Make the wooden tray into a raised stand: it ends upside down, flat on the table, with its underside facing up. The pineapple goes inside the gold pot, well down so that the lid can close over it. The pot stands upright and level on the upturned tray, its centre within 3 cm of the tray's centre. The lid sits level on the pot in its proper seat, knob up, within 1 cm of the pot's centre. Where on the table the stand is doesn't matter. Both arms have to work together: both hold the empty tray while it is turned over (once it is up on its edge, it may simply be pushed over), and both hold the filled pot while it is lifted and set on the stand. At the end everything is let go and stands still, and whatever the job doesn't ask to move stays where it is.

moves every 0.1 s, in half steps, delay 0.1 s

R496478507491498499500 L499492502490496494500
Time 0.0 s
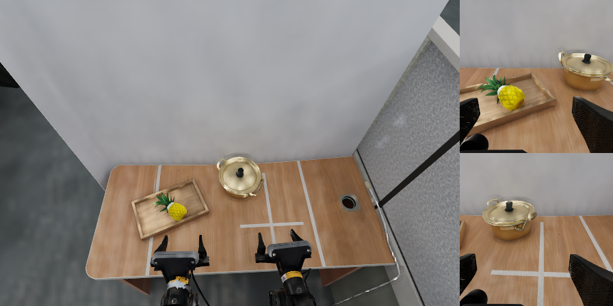C556 R545716321486534593599507512100 L471715317498526596600497503100

R492456514481496496500 L495486504478494487500
R482424538469492494488 L493474512463486476500
R475406559461490491488 L492464521456480468500
R468410583456488488485 L488466532450476466500
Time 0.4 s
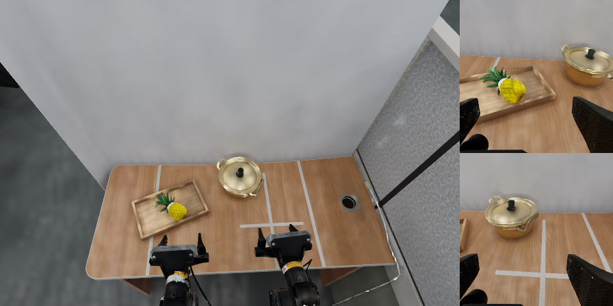C556 R543708324484546587599507514092 L471714317496540591599491508100

R464424597454488487491 L486470540447472467500
R460452609452490486488 L484480548447468467495
R456470616452490486491 L482488554446464469495
R452494618455490486488 L476500560448460474495
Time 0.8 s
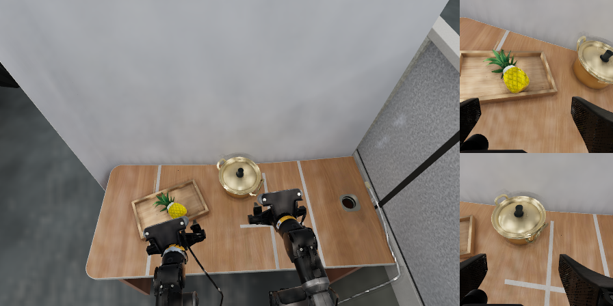C556 R536696341482568571598505520075 L468709323492566574594479528096

R452510618458490485492 L474506564449460477500
R451532613460490486490 L473518566448458481500
R450544610461490484493 L471526569447456483500
R452562599462492485490 L468538567450452487500
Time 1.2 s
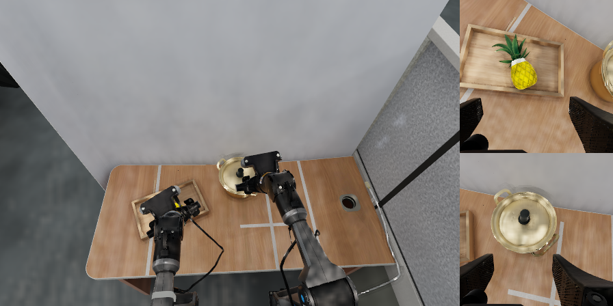C556 R527699361484585551597504524062 L465711333488587549582481554093

R451570592465492484493 L465548565450452490500
R463564568473494487494 L470546552459458495500
R474554549478496490500 L474540540467466497500
R488530525488498493500 L482524522480478498500
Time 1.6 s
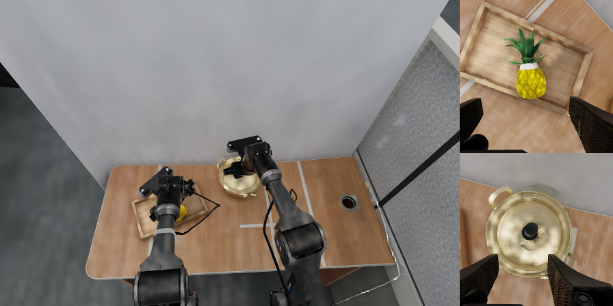C556 R519711375489594533596502528052 L461718343485597521566494575093

R497510512496498495500 L490510510491488499500
R502498504 L495502501496496500500
R502494504
R502496504
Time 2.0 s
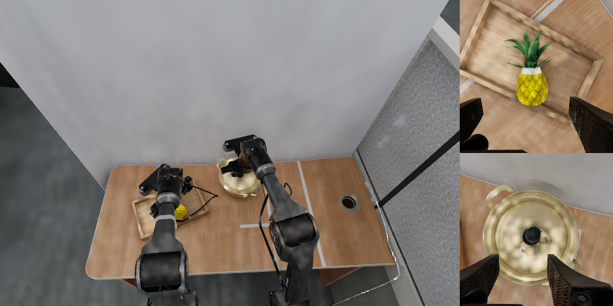C556 R518714377490595529596501529052 L459720345484598515561498579093

R503496502
hold
hold
hold
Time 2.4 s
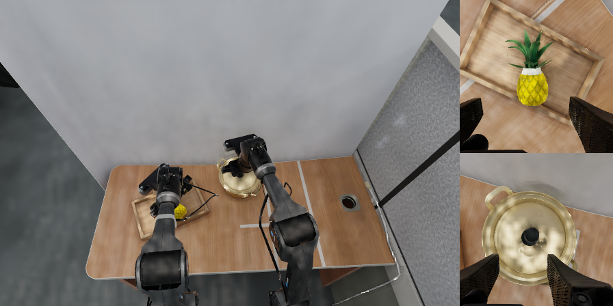C556 R518714378491595530596500529052 L459720345484598514561499579093

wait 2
R498512511496502507500 L495522509497498501500
R497524521494502515500 L491544516496496500500
R496538530490502522500 L487570522494496499500
R498544536488502528500 L484584528494496499500
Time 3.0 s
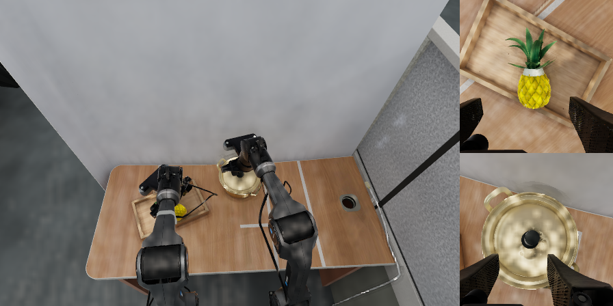C556 R518716379488595527596504529052 L458724346484598510560502580093

R496548539491502527500 L487586522
R492550537492502525500 L492586514
R489546531496502519500 L496576507
R489544523500500512500 L497568505
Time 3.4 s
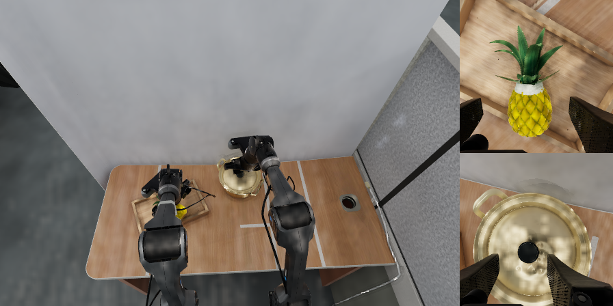C556 R518725384477595520595517526052 L456737349485599506559504581093

R493526517505500507500 L498544503504500500495
R496512511504502505500 L499522502504500500495
R499506506502502504491 L499508502503500499491
R500504504502502504491 L500506500502500501493
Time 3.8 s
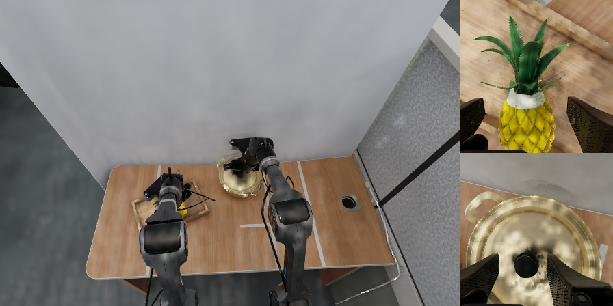C556 R517729386474595520594520527050 L456744349485599507559504581087

R498504503502502504486 L500506500502500501484
R498504503502502504490 L502506501502500501487
R501504503501502503473 L503506499500500500464
R501502503501502503477 L501506498500500500470
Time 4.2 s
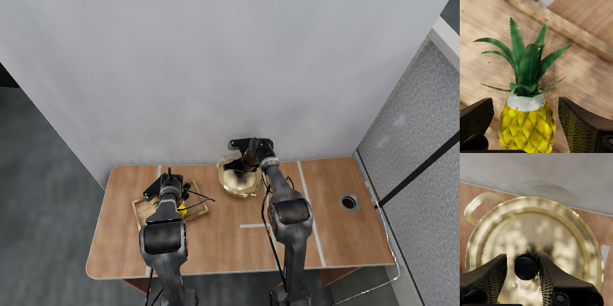C556 R517729386474594521594520527029 L456744349484598507558503581063

R502500501501500503488 L501504498500500500484
R500500500500500500491 L501502498500500500490
R498500499500500500491 L501502498500500500490
R498502499500500500491 L501502498500500500490
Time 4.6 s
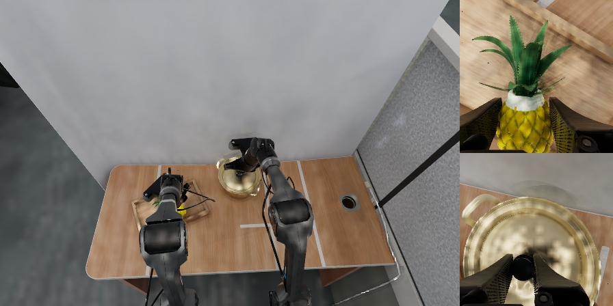C556 R517729386473594521594521526022 L456744349484598508558503581050

hold
R514502487 L500476496
R530502476 L501450494503500499490
R547502463 L504416493504502500490
R560502456 L508388493506504501490
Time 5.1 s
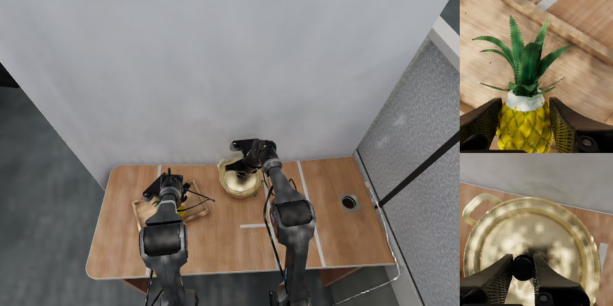C556 R519729384472594522594521526022 L456742349484598509558503581050

R563502456 L530380501507518500490
R564500454 L549384508507530500490
R556500459 L575410514505546499490
R549500464 L590432516504554498490
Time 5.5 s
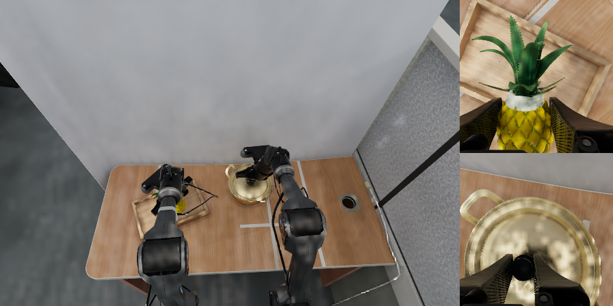C556 R528729377472593522594522526022 L459726349483598513566501575050

R532500477 L600456519503560499490
R516500488 L605468522503564499490
R507472495 L607474523505564499490
R505444496503498499490 L609478524504564498490
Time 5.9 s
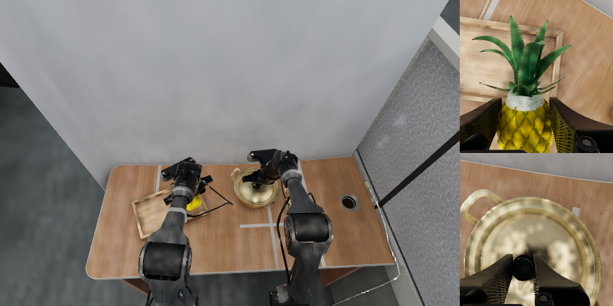C556 R533730374472593522594522526022 L474721352488597519586501550050

R519416490503504499490 L610484525503564499490
R537398489505510499490 L612486526503566499490
R573420473503522499490 L614484527505566499490
R601448457499532497490 L617484529505566499490
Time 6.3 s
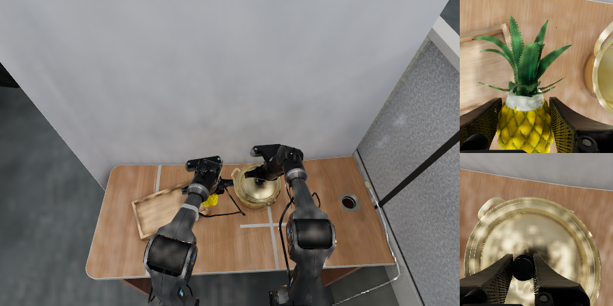C556 R535719373472593524594523524022 L491721355495597522599501517050

R615472442498538496490 L621482531508564498490
R616486428495540497490 L625482531508564498490
R609492420497542498490 L625482531508564498490
R605492415497544498490 L624482530508562498490
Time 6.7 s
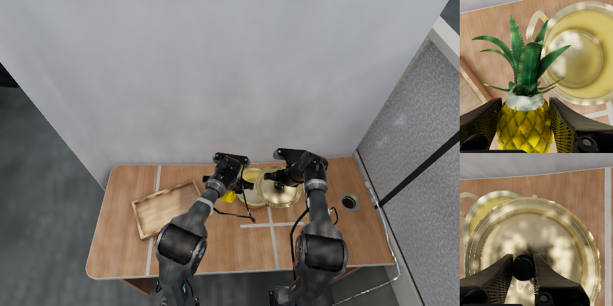C556 R553714364478593529597522503022 L508721360503597524598502481050

R598494411498544499490 L604482524508552498490
R594496409499546497490 L586482515506542497490
R576500417499540497490 L553484508504526498490
R560500429499534497490 L529484503502514497490
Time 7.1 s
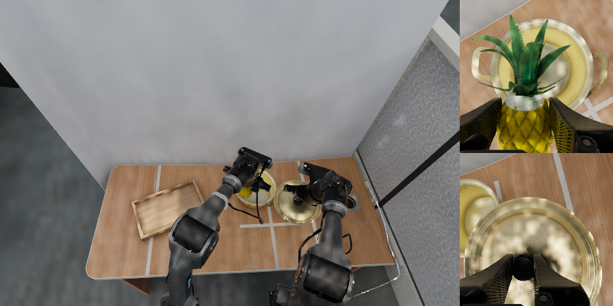C556 R569714349485594532595523478022 L524721364510596526589503455050

R537498457500520496490 L514484499499506497490
R521494480500510496490 L510482499
R510494494 L510482499
R508494498 L508484498
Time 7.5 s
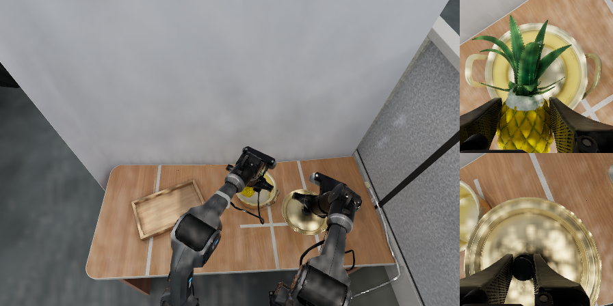C556 R574715342489594533592523467022 L525721365511596526588503453050

R508494498 L508486498
R508492498 L505492499
R507494500 L503494499
R504496500
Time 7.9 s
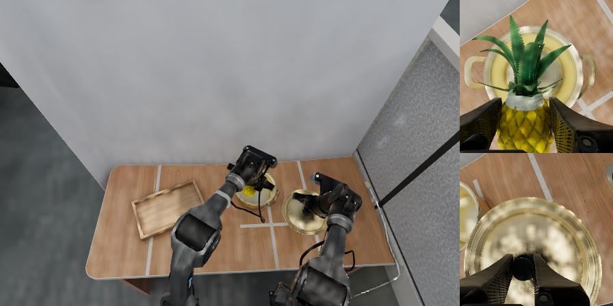C556 R574715342489594533592522467022 L526719365512596525588502452050

R502496501
R501496503
R501496503
R501496503
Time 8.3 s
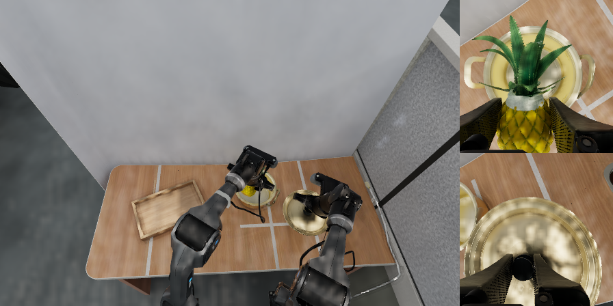C556 R575714342490594533592521467022 L526719365512596525587502452050

hold
hold
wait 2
L510520510497500501490
L520540521496500502490
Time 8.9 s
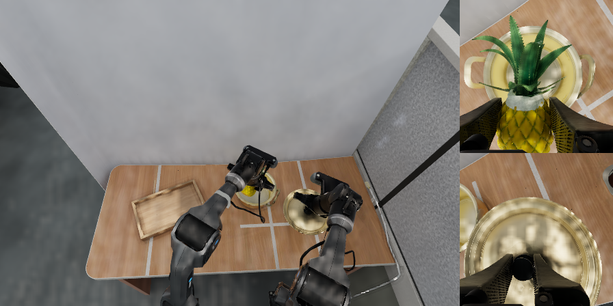C556 R575714342491594534592521467022 L526719365512596525588502452050

L524568526493500505490
L525586524489500507490
L518594517489500507490
L512592512490498506490
